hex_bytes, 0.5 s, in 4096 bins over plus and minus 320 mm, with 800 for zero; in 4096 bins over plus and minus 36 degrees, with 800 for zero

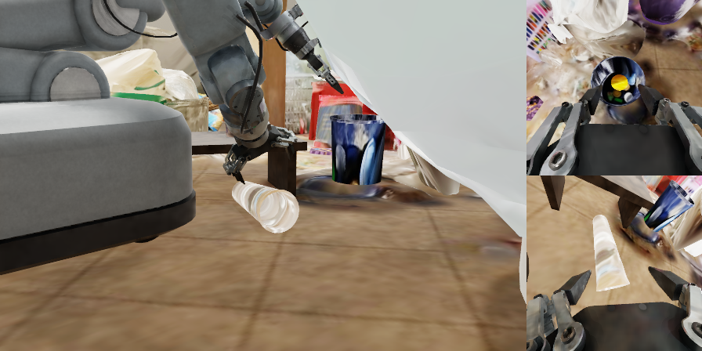R 10 235 1149, 21 67 71, 89 -44 15, 101. L 202 99 1558, 68 73 -6, -8 0 -100, 64. Camera 339, 0 21 98, 100 -1 0

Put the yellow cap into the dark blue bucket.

done
